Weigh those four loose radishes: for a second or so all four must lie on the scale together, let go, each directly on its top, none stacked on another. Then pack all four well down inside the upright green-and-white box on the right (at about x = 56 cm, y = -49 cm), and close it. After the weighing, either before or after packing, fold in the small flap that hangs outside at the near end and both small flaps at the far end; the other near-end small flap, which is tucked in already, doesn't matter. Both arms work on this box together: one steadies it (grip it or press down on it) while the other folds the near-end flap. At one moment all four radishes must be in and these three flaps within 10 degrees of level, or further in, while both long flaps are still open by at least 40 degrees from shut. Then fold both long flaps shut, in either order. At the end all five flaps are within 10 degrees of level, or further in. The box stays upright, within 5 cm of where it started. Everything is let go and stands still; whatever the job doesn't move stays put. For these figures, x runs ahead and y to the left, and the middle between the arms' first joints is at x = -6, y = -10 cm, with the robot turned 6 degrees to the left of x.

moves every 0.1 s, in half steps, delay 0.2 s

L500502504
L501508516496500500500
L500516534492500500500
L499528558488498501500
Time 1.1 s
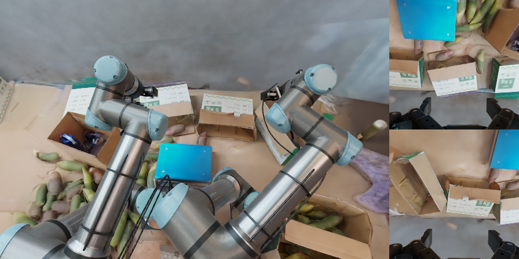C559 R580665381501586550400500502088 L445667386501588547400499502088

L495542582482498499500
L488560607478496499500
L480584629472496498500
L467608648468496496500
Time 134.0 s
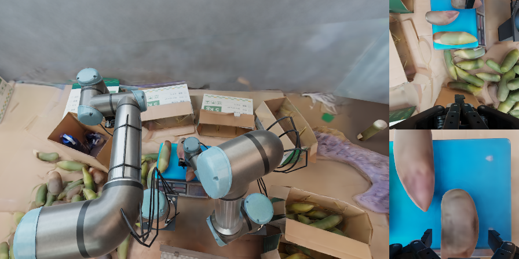C559 R495785350500600500599500489088 L409710376500600500486500401001

R500528500
R500528500
R500520500
R500510500
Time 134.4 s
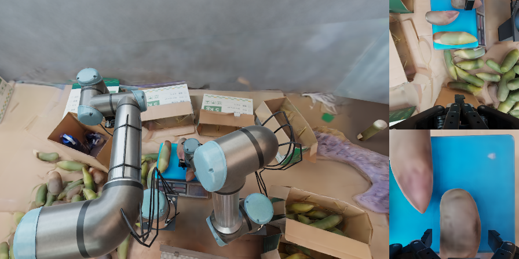C559 R495789350500600500599500489088 L409710376500600500486500401001

R500504500500500498460
R500502500500500498460
R500500500500500498460
hold
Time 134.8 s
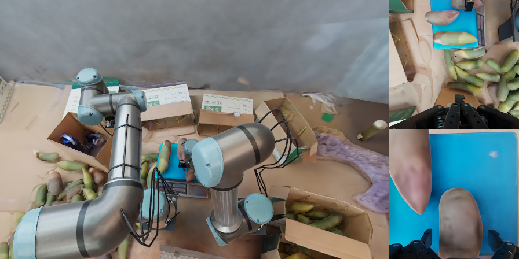C559 R495790350500600500599500489088 L409710376500600500486500401001

R500500502500502500460
R500500502500502500460
R500500502500502500460
R500500502500500500460
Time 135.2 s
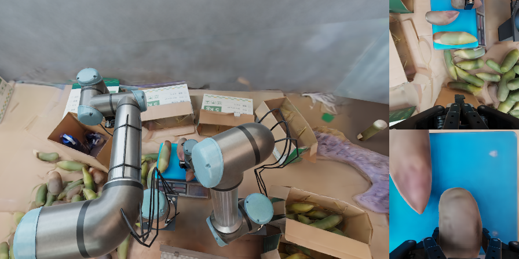C559 R495790350500600500599500489064 L409710376500600500486500401001

hold
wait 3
R500460500
R500422500
R506384500
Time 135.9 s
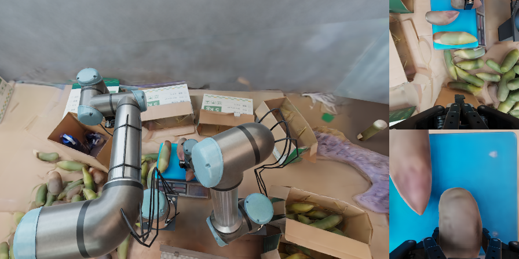C559 R495790350500600500599500489065 L409710376500600500486500401001

R512360499
R540360498
R568368494
R594380492
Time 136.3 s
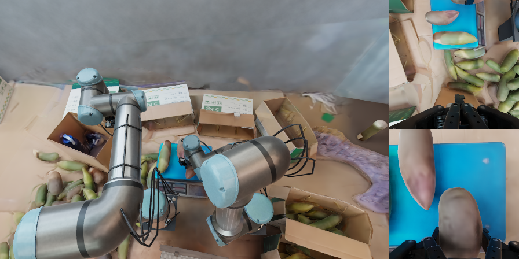C559 R496776350500600500599500489065 L409710376500600500486500401001

R612392489
R623400485
R629404484
R599430486
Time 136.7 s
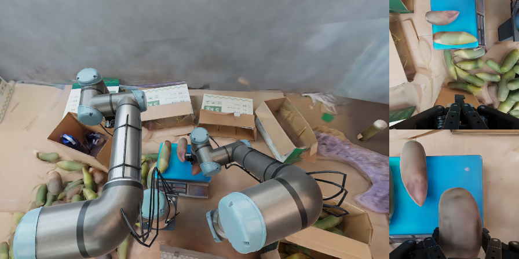C559 R508762350500600500599500489065 L409710376500600500486500401001

R567454488
R538476492
R518488495
R508494496
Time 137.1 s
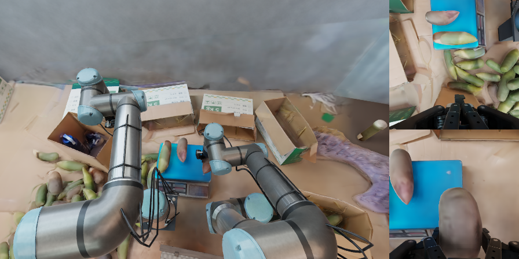C559 R519753348500600500599500489065 L409710376500600500486500401001

hold
hold
R496502500
R496504500
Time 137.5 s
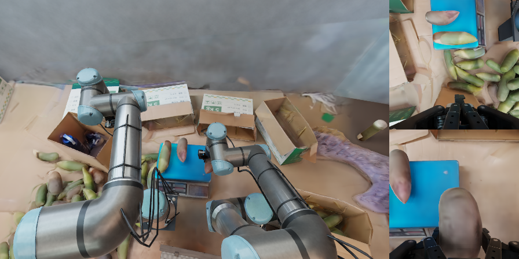C559 R521752348500600500599500489065 L409710376500600500486500401001

R496504500
R496502502
hold
hold
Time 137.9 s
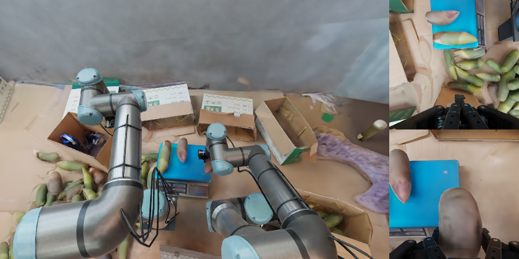C559 R520753348500600500599500489065 L409710376500600500486500401001

hold
hold
hold
R502496504500502500490
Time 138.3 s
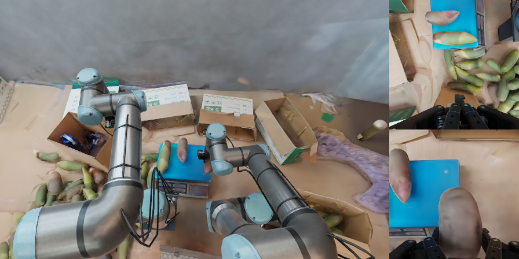C559 R520753348500600500599500489065 L409710376500600500486500401001

R505494512500508500490
R510490525500518500490
R517486545500530500490
R526480565500542500490
R535476584500554500490
R546470601500566500490
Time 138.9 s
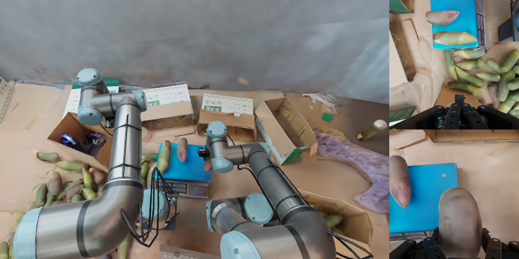C559 R521751352500600500598500481065 L409710376500600500486500401001

R557468617500578500490
R570466632500588500490
R585466643500598500490
R601466652500604500490
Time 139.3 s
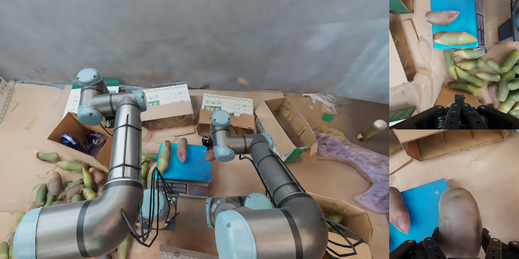C559 R527748365500600500589500454065 L409710376500600500486500401001

R618468659498612500490
R634470662498616500490
R650474663498620500490
R666478660500624500490
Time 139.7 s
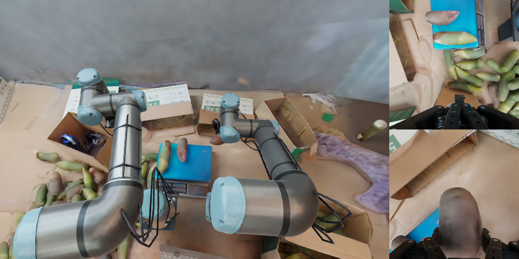C559 R539743383500600500560500420065 L409710376500600500486500401001

R680484656500626500490
R691490649500628500490
R703496638500628500490
R710502628500626500490
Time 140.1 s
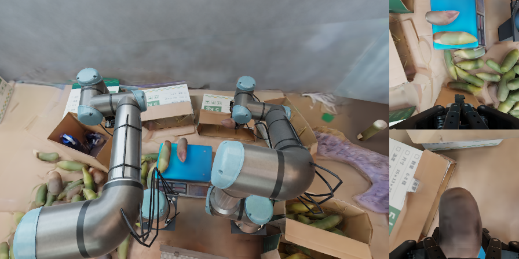C559 R559740403500600500512500401065 L409710376500600500486500401001

R715506613500622500490
R718510599500618500490
R717514585500614500490
R711518570500608500490
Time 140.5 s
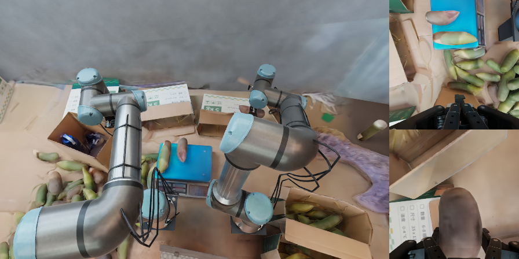C559 R584740419500600500461500408065 L409710376500600500486500401001

R702520556500602500490
R689522545500594500490
R672524534500584500490
R654522525500574500490
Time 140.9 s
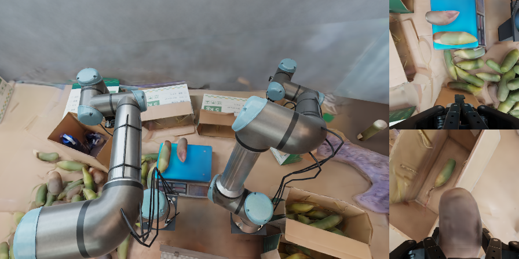C559 R609742427500600500425500434065 L409710376500600500486500401001

R631520516498562500490
R605518510498550500490
R576514505498536500490
R548510501500522500490
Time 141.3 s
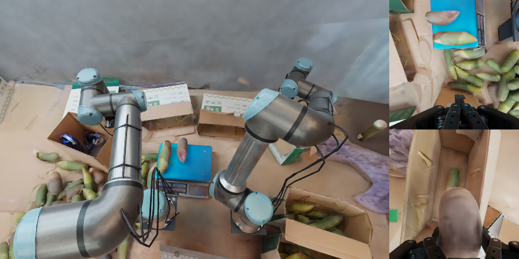C559 R627744431500600500409500460065 L409710376500600500486500401001

R528506500500512500490
R514504499500506500490
R506504500
R504502500
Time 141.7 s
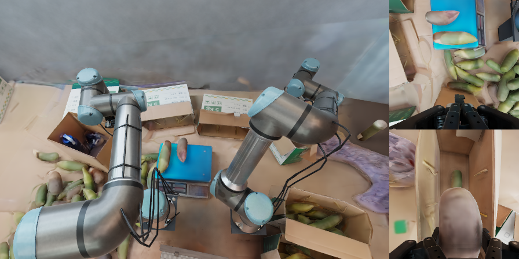C559 R632745431500600500405500468065 L409710376500600500486500401001

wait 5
R498512500
R498524500
R498536502
R498546500
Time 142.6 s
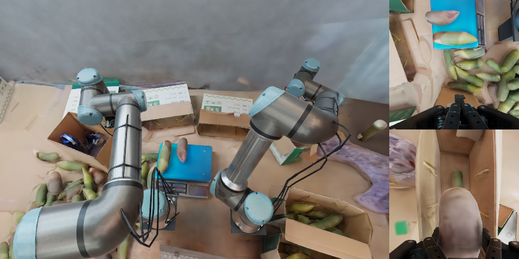C559 R633746431500600500405500469065 L409710376500600500486500401001

R498550500
R498550500
R498552500
R496546500
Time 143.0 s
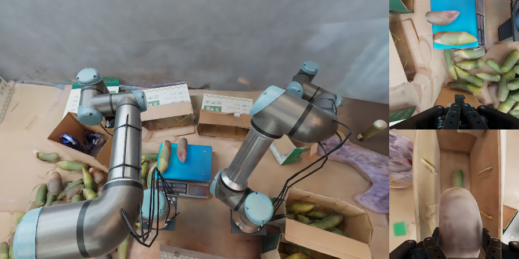C559 R633751431500600500405500469065 L409710376500600500486500401001

R496546500
R496546500
R496548500
R496550500
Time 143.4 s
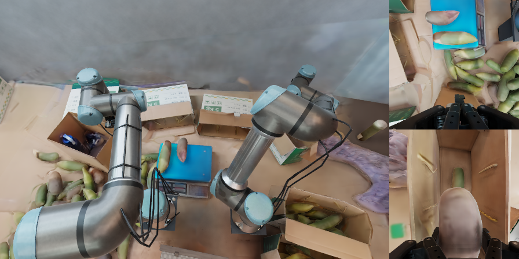C559 R633757432500600500405500469065 L409710376500600500486500401001

R496552498
R496552498
R496552498
R496548498
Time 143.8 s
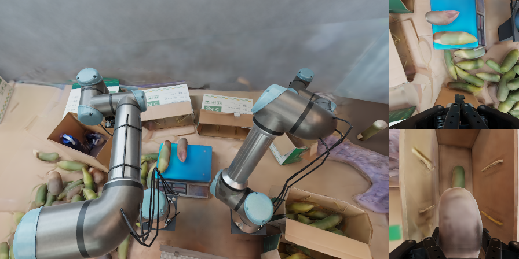C559 R633762432500600500405500469065 L409710376500600500486500401001

R496546498
R496548498
R496548498
R496550498
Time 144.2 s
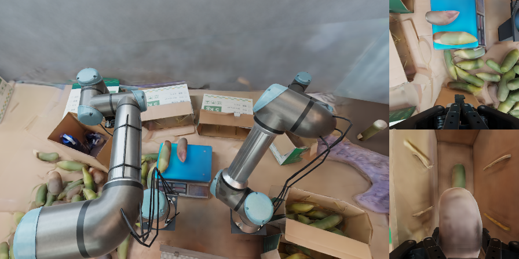C559 R633768432500600500405500469065 L409710376500600500486500401001

R496550498
R496552498
R496552498
R496548498
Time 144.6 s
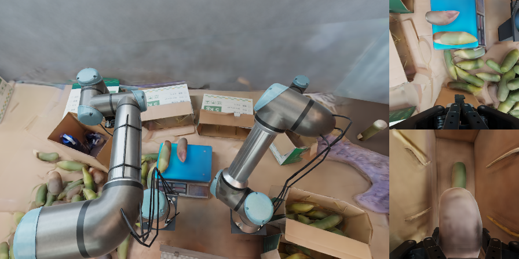C559 R633773432500600500405500469065 L409710376500600500486500401001

R496546498
R496546498
R496548498
R496550498
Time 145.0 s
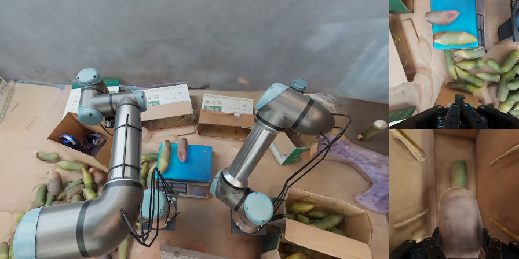C559 R633779432500600500405500469065 L409710376500600500486500401001

R496552498
R496552498
R496552498
R496546498
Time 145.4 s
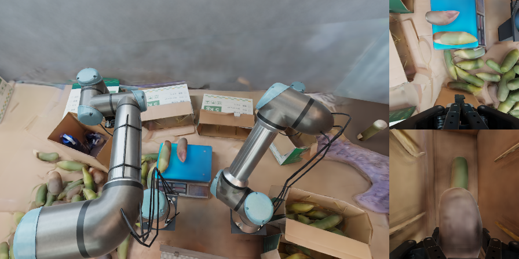C559 R633785432500600500405500469065 L409710376500600500486500401001

R496546498
R496546498
R496548498
R496550498
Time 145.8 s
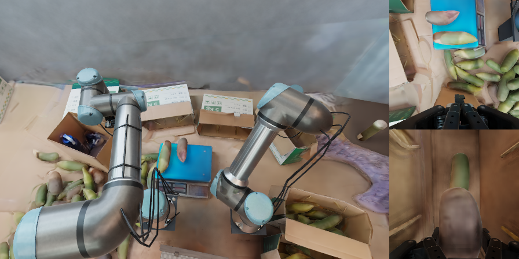C559 R633791432500600500405500469065 L409710376500600500486500401001

R496552498
R496542498
R496536498
R496530498
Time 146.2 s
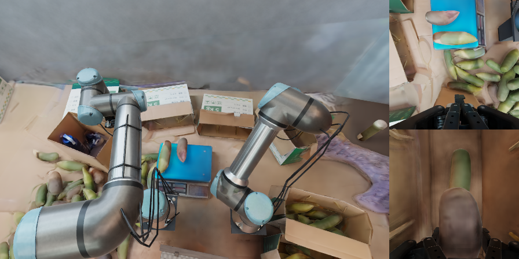C559 R633797432500600500405500469065 L409710376500600500486500401001

R496528498
R496528498
R496528498
R496528498
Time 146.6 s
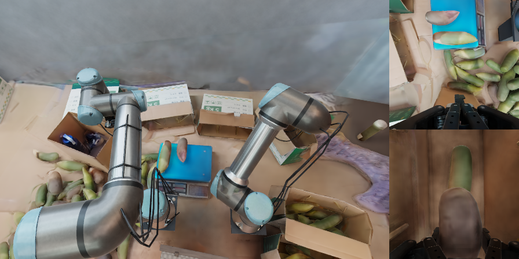C559 R633800432500600500405500469065 L409710376500600500486500401001

R496522498500500500514
R498516500500500500508
R498510500500500500508
R496506498500500500508
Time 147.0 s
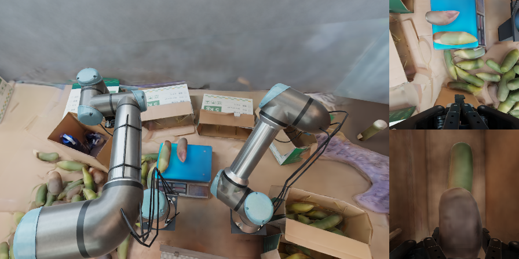C559 R633803432500600500405500469065 L409710376500600500486500401001

R496504498498500502507
hold
R496502498
hold
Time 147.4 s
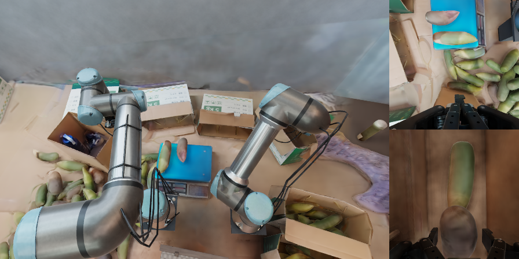C559 R633804431500600500405500469072 L409710376500600500486500401001

hold
hold
hold
hold
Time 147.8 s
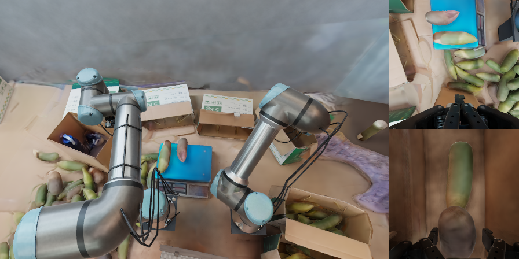C559 R633804431499600499405499469072 L409710376500600500486500401001

hold
R502450500
R502402500
R502354502
R502324502
R502356500
R502348500
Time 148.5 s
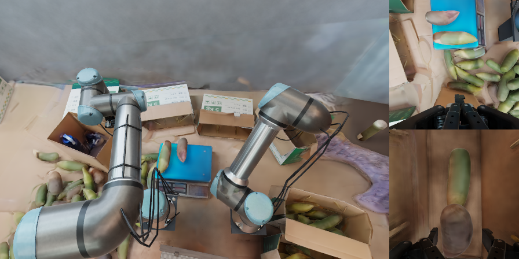C559 R633792431499600499405499469072 L409710376500600500486500401001

R500342500
R500326500
R500360500
R500350500
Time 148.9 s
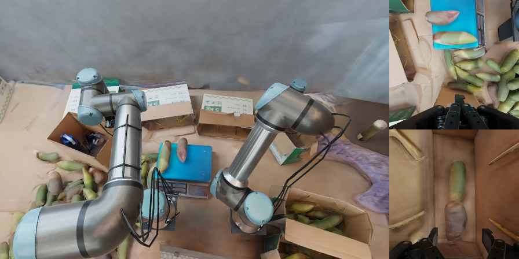C559 R633774431499600499405499469072 L409710376500600500486500401001

R500344500502500498514
R500326500502500498514
R500358500502500498514
R500398498500500498514
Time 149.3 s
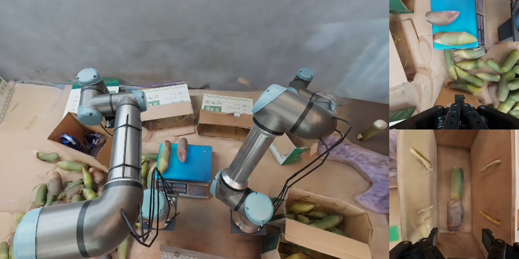C559 R633756432499600500405499469072 L409710376500600500486500401001

R500440498
R502468498
R502482500
R502490500
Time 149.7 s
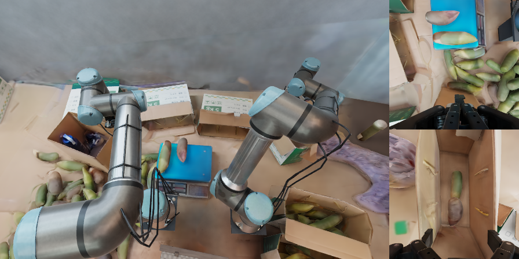C559 R633744432500600499405500469086 L409710376500600500486500401001

R502494500
hold
hold
hold
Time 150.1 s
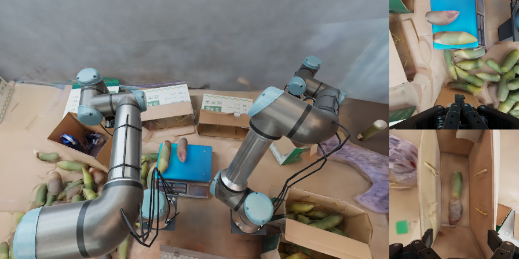C559 R633743431500600499405500469086 L409710376500600500486500401001

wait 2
R490504505502496500500
R461512514500486500500
R414522531500468496500
R355536547500446494500
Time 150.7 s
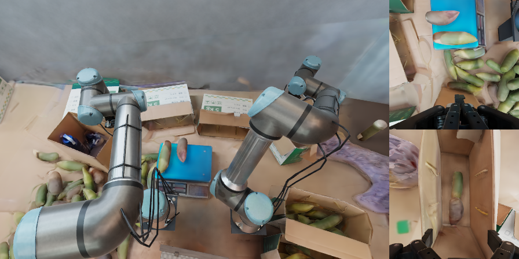C559 R632743432501600500405500468086 L409710376500600500486500401001

R295548558499424490500
R233562562501402488500
R278552547499418490500
R238560536501404488500
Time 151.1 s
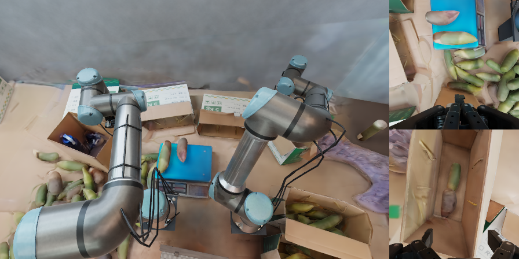C559 R614747438504600501416503446086 L409710376500600500486500401001

R305546520499430490500
R250556509499410486500
R195564488501390484500
R245554485499408486500
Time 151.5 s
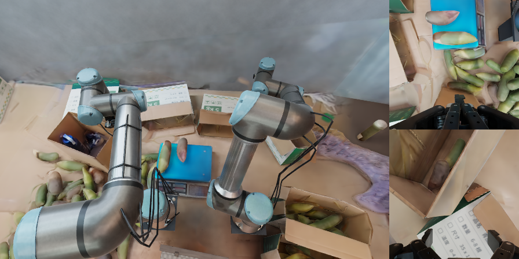C559 R586753443508600503440507420086 L409710376500600500486500401001

R197562458501388484500
R275548459501418488500
R227556428501398484500
R294544438501422488500
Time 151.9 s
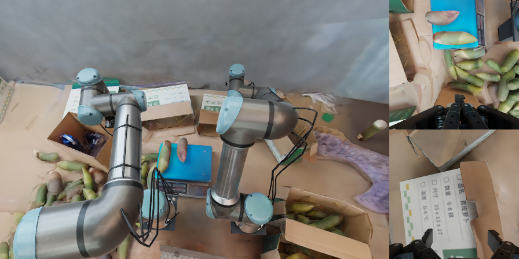C559 R551759441512599508480511403086 L409710376500600500486500401001

R244552401501400484500
R307540419501422486500
R260546378503400482500
R320536401501424486500
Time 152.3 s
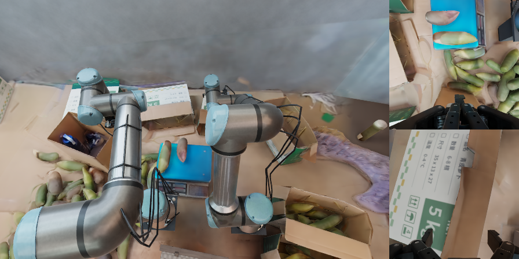C559 R523765432514598514517512402086 L409710376500600500486500401001

R281542359503404482500
R337534388503426486500
R309538347505408484500
R294540312507394482500
